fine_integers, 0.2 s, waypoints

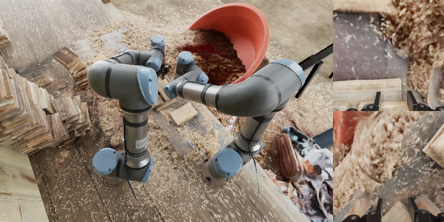R 478 -74 34, 1 4 -100, -98 22 0, 40. L 585 47 34, -2 -3 -100, 54 -84 1, 42. Camera -181 16 984, 48 -2 -88, 1 -100 2
47817,-7426,3357,-19429,24311,404,4035,58473,4741,3361,29992,8715,-449,4204

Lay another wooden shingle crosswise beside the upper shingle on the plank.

47963,-7387,3370,-19443,24254,378,4115,58415,4775,3119,30015,8808,-615,4231
